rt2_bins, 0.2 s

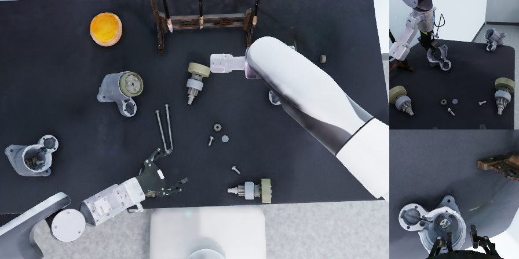R 602 -164 99, 37 -27 -89, 93 3 37, 29. L 323 91 137, 49 -73 -48, -85 -51 -9, 69. Camera 294 10 868, 16 5 -99, 4 -100 -4

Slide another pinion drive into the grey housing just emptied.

0 123 136 139 128 128 128 145 113 144 129 122 127 150 0
